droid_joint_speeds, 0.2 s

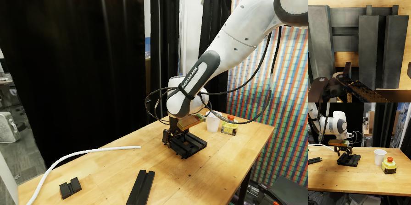R joints 5 22 0 -125 0 148 5, 563 52 27, 1 1 -100, 0 100 1, 84. Camera 85 488 494, 78 -51 -35, -56 -83 -4

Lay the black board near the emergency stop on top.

[0.18, -0.38, 0.01, -0.10, -0.01, -0.27, 0.44, 0.00]
